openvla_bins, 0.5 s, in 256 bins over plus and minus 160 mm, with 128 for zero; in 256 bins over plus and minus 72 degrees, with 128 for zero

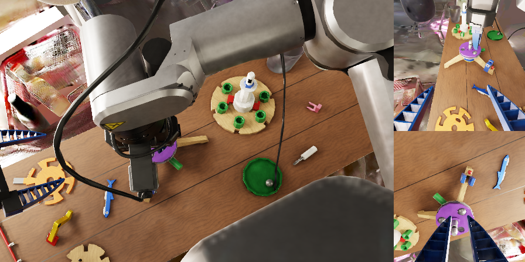R -90 33 654, 1 37 93, -99 11 -3, 26. L -268 52 605, 76 -20 62, 48 81 -32, 91. Camera 878, 0 -36 -93

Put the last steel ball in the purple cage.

218 140 117 126 139 160 53 128 128 128 128 128 128 229
